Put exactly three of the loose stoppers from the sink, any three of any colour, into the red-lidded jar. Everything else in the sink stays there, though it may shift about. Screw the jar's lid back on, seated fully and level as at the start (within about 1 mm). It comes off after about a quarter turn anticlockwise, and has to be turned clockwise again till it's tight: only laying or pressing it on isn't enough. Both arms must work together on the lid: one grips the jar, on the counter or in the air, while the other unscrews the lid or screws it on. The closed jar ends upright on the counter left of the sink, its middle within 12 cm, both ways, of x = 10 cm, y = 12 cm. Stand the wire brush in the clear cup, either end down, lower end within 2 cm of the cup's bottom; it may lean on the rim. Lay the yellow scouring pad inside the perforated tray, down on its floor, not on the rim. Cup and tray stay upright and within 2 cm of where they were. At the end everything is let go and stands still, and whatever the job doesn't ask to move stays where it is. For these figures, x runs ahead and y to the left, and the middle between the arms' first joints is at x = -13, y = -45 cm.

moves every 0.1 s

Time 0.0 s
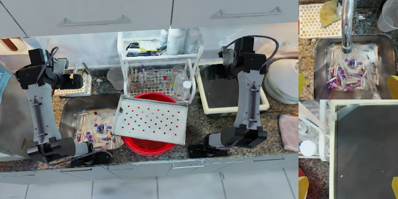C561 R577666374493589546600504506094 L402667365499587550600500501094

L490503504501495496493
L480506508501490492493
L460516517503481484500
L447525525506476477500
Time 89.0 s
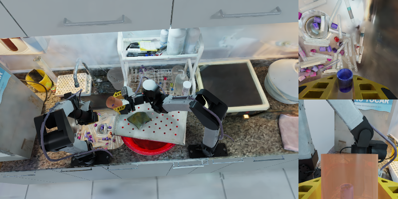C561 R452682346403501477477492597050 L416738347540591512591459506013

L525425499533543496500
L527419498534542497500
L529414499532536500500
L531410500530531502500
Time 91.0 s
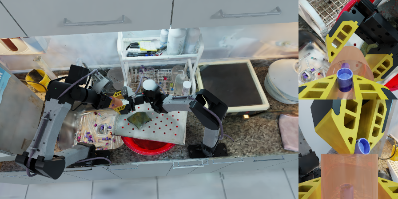C561 R452682346403501477477492597050 L449676346554580526570475433013

L497500495502497499500
L497499495
L497499495
L498499496
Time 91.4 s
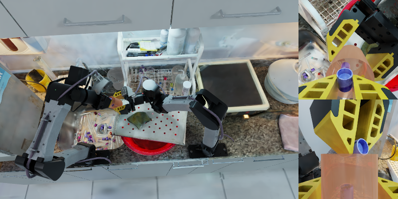C561 R452682346403501477477492597050 L449676346554580527570475434013

L498498496
L499499498
hold
hold
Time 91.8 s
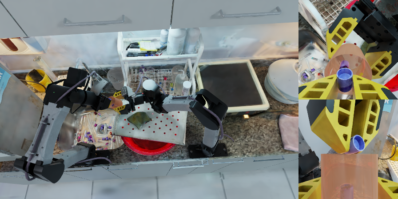C561 R452682346403501477477492597050 L449676345554579529571475434013

hold
hold
hold
L500500500500500500518
L500500500500500500518
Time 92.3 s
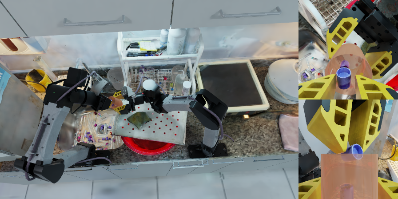C561 R452682346403501477477492597050 L449676345554579529571475435025

L500500500500500500510
hold
hold
hold
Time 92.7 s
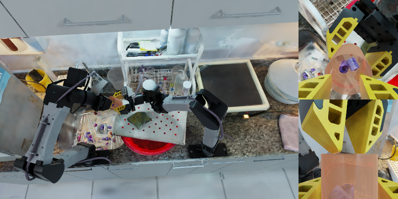C561 R452682346403501477477492597050 L449676345554579529571475435030

L495491498
L490482496
L481487496498497503500
L477496500498495506500
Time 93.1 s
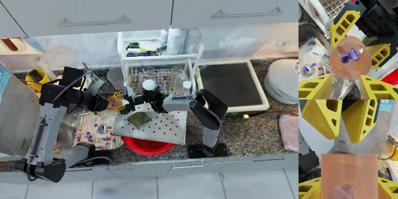C561 R452682346403501477477492597050 L445674342551581527574474438030

L468519498492492511500
L460535497488489516500
L462560500479489518500
L468578504471490517500
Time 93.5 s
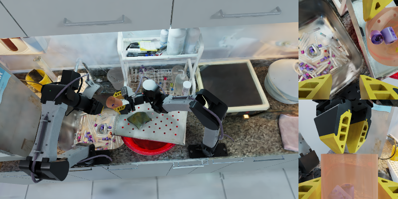C561 R452682346403501477477492597050 L434686341537591518584476451030

L477587507468491515500
L483588508469490514500
L487585505474490513500
L490583505478490513500
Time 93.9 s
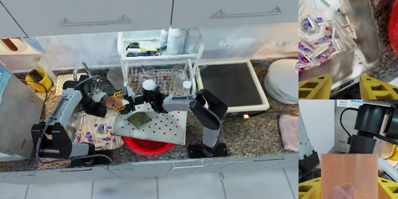C561 R452682346403501477477492597050 L429716345524597491591474467030

L492583503483490513500
L493584500486491514500
L493583498490491515500
L493584497493492515500
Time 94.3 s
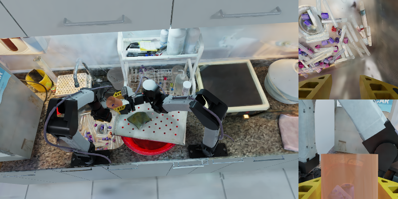C561 R452682346403501477477492597050 L429745348514598484596483476030

L493583497497492515500
L492584495499492515500
L491573492500492513500
L490564488500492512500
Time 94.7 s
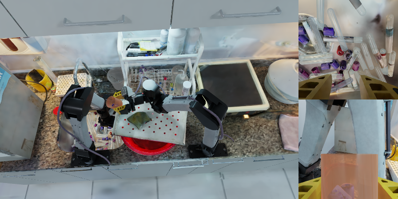C561 R452682346403501477477492597050 L429770350504599488598493481030

L491547488499494508500
L492536489497496506500
L493527490496498504500
L495523492497499503500
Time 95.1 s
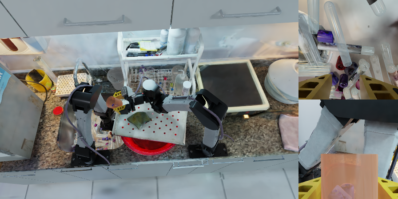C561 R452682346403501477477492597050 L427784347500599489599498485030

L496515495498499502500
L497508497
L497505498
L497504498
L497504498
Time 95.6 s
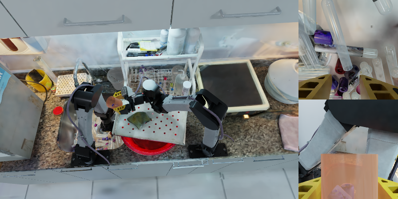C561 R452682346403501477477492597050 L427786347500599488599498485030

L497504498
L498504499
L498502501
L499501503
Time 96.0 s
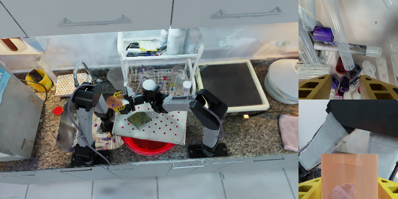C561 R452682346403501477477492597050 L427787346499599487599499486030

L500500503
hold
hold
hold
L499500500501506499495
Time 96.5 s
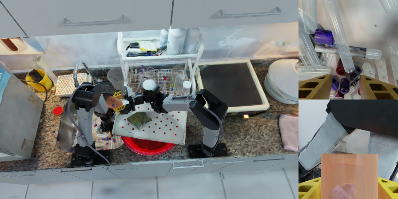C561 R452682346403501477477492597050 L427787346499599487599500486030

L499500500502513498495
L498500498504525496495
L496499494505534495500
L495498491505540494500
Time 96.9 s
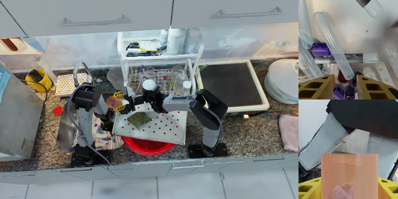C561 R452682346403501477477492597050 L427788348500600494594498465024

L494496491505542494500
L496495495506543493500
L498494498507544492500
L500493498507544491500
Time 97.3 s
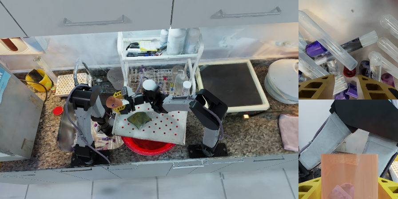C561 R452682346403501477477492597050 L423789347503600498573497432024

L502492498508545491500
L503492499508543490500
L504492499507540490500
L505492500507534491500
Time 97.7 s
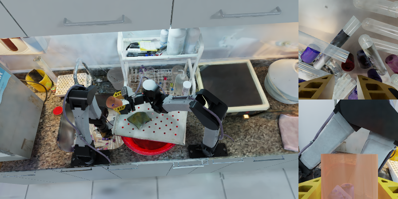C561 R452682346403501477477492597050 L422789346509600501543497410024

L506492500506528492500
L506492500505522493500
L505492501504517494500
L505493501504511495500
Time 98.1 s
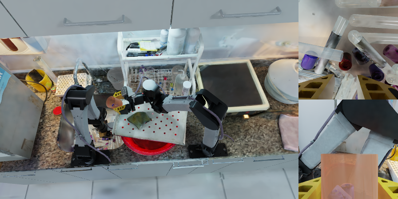C561 R452682346403501477477492597050 L422789346513599501525498403024

L506493501503507495500
L506493500502504496500
L506493500502503496500
L505493500502503496500
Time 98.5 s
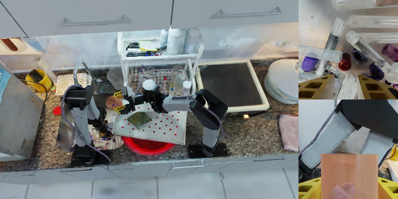C561 R452682346403501477477492597050 L423788346514599502521499402024

L504494501502502497500
L503496501501501498500
L502498501
hold
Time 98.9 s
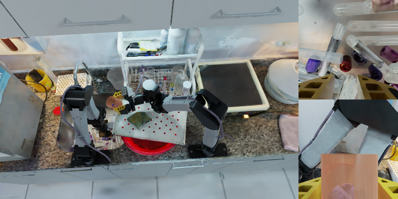C561 R452682346403501477477492597050 L424787347516599503520500402024

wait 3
L501504500
L501509501
L501513501
L501517497
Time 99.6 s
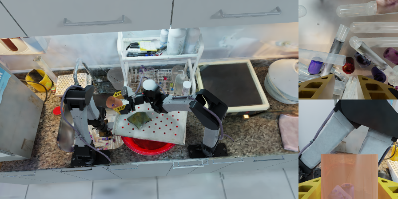C561 R452682346403501477477492597050 L424788347517599504520501402024

L500519494
L501517498
L501513499
L501510499
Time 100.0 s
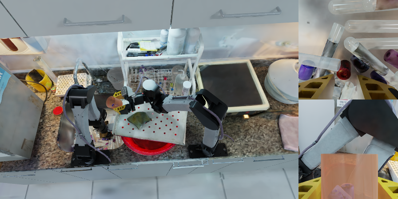C561 R452682346403501477477492597050 L424791347517599503520500402024

L501508499
L501507499
L501507499
L501507499
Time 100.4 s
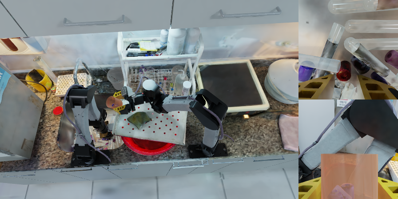C561 R452682346403501477477492597050 L424792347517599503520499402024

L501506499
L500503499
hold
hold
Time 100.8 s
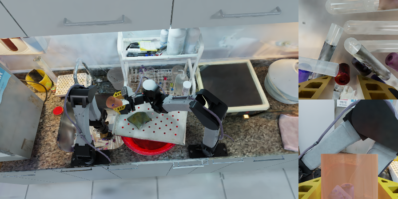C561 R452682346403501477477492597050 L424793346517599502520499402024

hold
L499501500500500500495
L500501500500500500495
L500501500500500500490
L499500501501500500491
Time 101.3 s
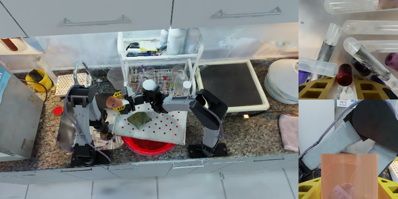C561 R452682346403501477477492597050 L424793346517599502520499402014

L500500501501500500494
hold
L499500498
L499500498
L500484511505500500505
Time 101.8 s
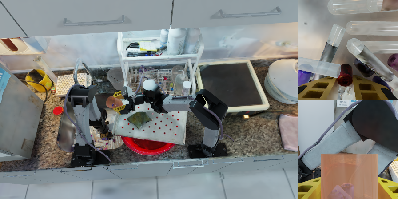C561 R452682346403501477477492597050 L424793347517599503520500402013

L500469524511500499500
L503439547518499498500
L505418562522498498500
L508407550516493496500
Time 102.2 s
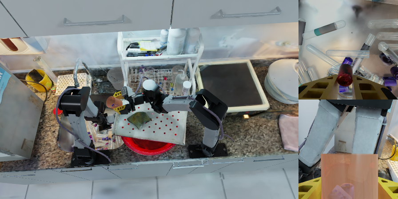C561 R452682346403501477477492597050 L425775359517597517521513403013

L510405532507488494500
L511407513499483493500
L512408503495479492500
L510408494494474491500
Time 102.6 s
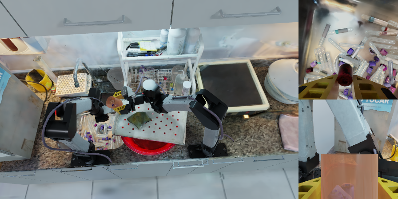C561 R452682346403501477477492597050 L426746358518598510537503407013

L508407490495471491500
L507406489498470490500
L508405490500470488500
L508405490503471486500
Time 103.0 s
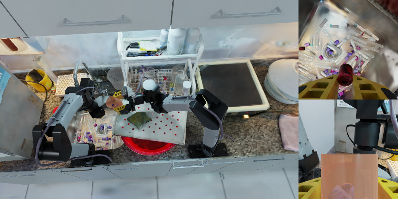C561 R452682346403501477477492597050 L428717350523597507561492421013

L509405489505473484500
L513406487508477482500
L516406486510481480500
L525413485510489478500
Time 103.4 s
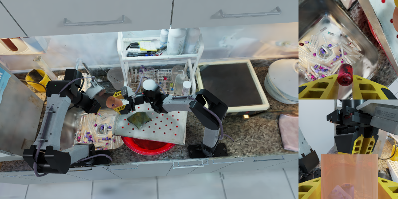C561 R452682346403501477477492597050 L432688345535592519575485436013

L531420486510495476500
L531438487508500479500
L528452487507503482500
L524474489504502488500
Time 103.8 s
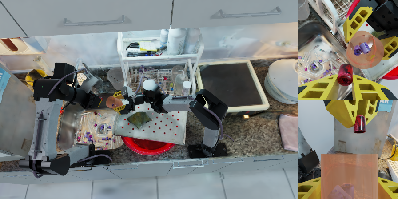C561 R452682346403501477477492597050 L440670344550582527573477435013

L521489492502501493500
L517499495501500496500
L513508496
L510514496
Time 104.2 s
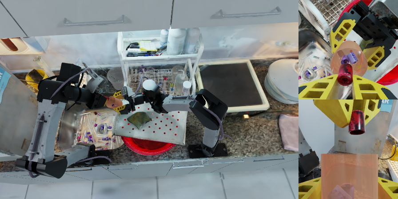C561 R452682346403501477477492597050 L446671344554580527570475433013

L508516497
L505514497
L504513497
L501508496
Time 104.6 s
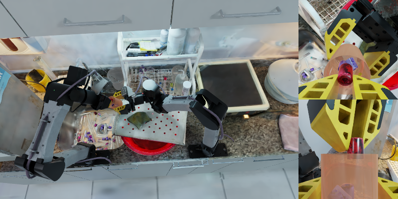C561 R452682346403501477477492597050 L449675345554580526570474434013

L499503495
L498500496
L498499496
L498499496
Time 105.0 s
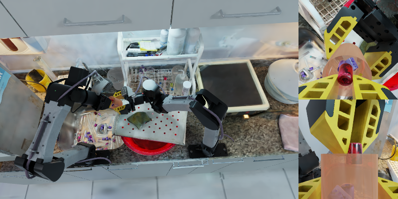C561 R452682346403501477477492597050 L449676345554580526571474435013

L498499496
L499498497
hold
hold
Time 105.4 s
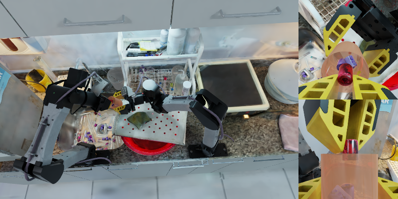C561 R452682346403501477477492597050 L449676344554580528571475435013

hold
hold
hold
L500500500501500500514
L500500500501500500512
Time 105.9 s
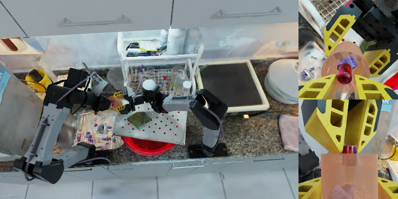C561 R452682346403501477477492597050 L449676344554580528571475434022

L500500500500500500507
hold
hold
hold
L495491499
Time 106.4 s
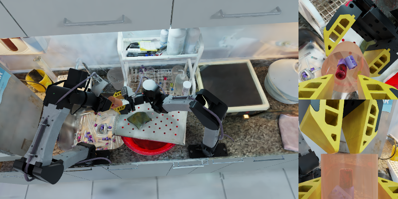C561 R452682346403501477477492597050 L449676343553580528571475435025

L490482497
L480483502503499503500
L473488510508498505500
L457504514509498511500
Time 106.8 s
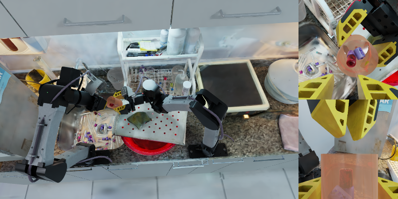C561 R452682346403501477477492597050 L441674344549582531576478439025

L445513516509497517500
L430522518508498523500
L422530516504500527500
L418534515501503528500
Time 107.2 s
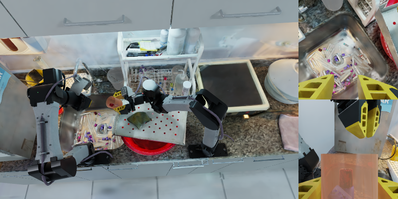C561 R452682346403501477477492597050 L419680349528587540584498446025

L418535514497506528500
L418536511494510525500
L418536509492513523500
L421540508487518522500
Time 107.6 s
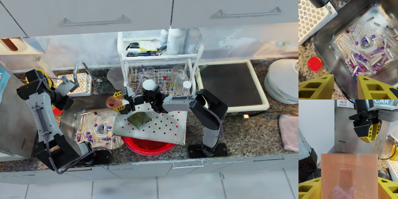C561 R452682346403501477477492597050 L391690354507594534581515444025

L424543507482522521500
L430547511478527520500
L432546516476530519500
L436546523478529515500
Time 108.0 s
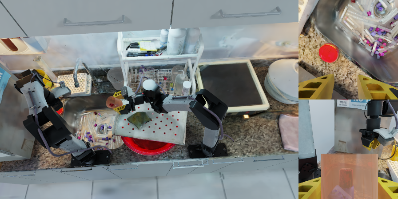C561 R452682346403501477477492597050 L370708359498599511563510423025

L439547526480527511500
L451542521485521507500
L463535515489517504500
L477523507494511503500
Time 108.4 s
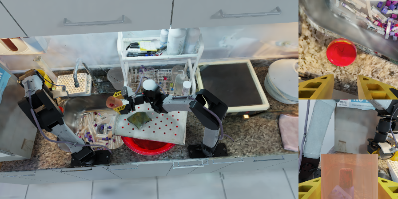C561 R452682346403501477477492597050 L358722365494600496546499411025

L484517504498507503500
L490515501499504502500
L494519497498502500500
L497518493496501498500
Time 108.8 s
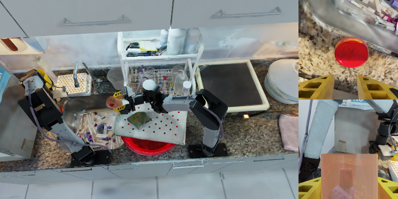C561 R452682346403501477477492597050 L355726368490599498542502409025

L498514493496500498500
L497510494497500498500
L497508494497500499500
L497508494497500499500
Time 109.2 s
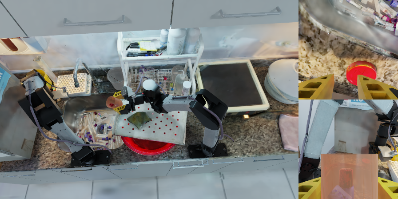C561 R452682346403501477477492597050 L355727368491599496541501409025

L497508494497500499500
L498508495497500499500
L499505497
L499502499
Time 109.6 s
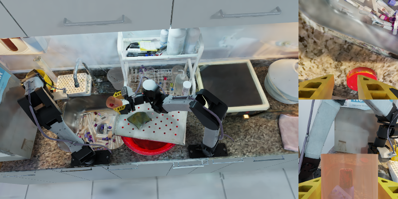C561 R452682346403501477477492597050 L355729366491599494541498409025

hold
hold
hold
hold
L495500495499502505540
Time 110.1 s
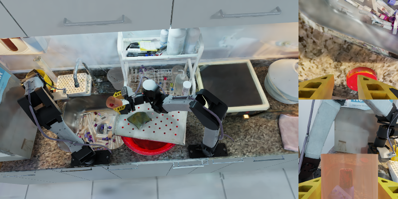C561 R452682346403501477477492597050 L354730366491599494541498409036

L491500490498504511540
L485500481494509520526
L481493475491512528508
L478484476490512531500
